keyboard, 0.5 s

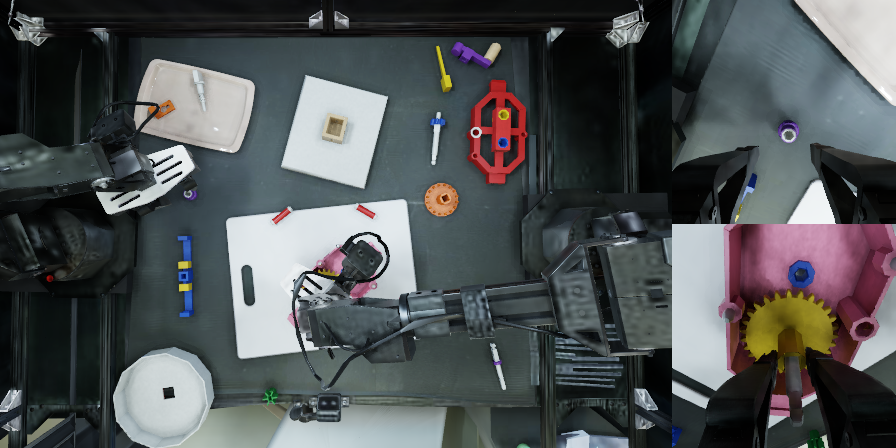R -16 639 -110, -2 100 -1, 78 1 -62, 21. L -283 642 75, 0 100 0, 87 0 49, 45. Camera 701, 1 100 3, 100 -1 0

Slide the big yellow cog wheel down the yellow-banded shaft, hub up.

R> a1 r2 w1 z11
